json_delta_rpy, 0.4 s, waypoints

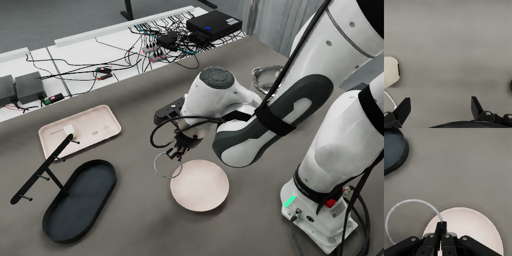R 289 -225 155, 27 15 -95, 23 -97 -9, 5. L 515 540 424, -7 5 -100, 0 -100 -5, 89. Camera -130 -4 779, 58 -37 -72, -55 -84 -1

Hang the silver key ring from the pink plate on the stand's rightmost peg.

{"right": {"position": {"x": 112.5, "y": 126.6, "z": 49.2}, "rotation": {"roll": 4.0, "pitch": -26.3, "yaw": 14.7}, "grip": 0.00}}
